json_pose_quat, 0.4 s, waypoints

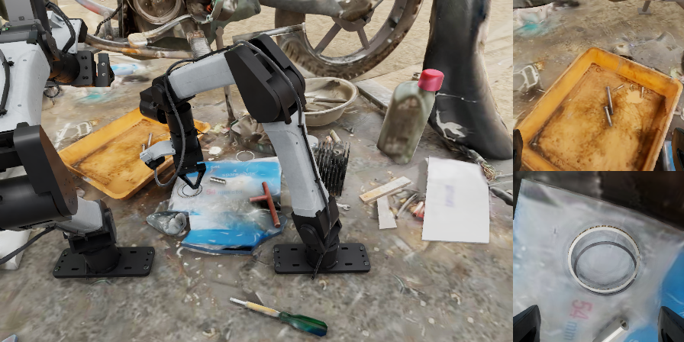R 215 66 66, 0 -3 -100, 96 28 -1, 74. L 278 271 304, 82 -2 -57, -1 -100 1, 98. Camera -448 -93 636, 76 0 -65, -1 -100 -1
{"right": {"position": [0.215, 0.066, 0.066], "rotation": [0.009, 0.600, 0.800, -0.011], "gripper": 0.074}, "left": {"position": [0.278, 0.271, 0.304], "rotation": [0.007, 0.885, -0.004, 0.465], "gripper": 0.098}}

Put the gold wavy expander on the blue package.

{"right": {"position": [0.215, 0.075, 0.067], "rotation": [0.003, 0.593, 0.805, -0.004]}}
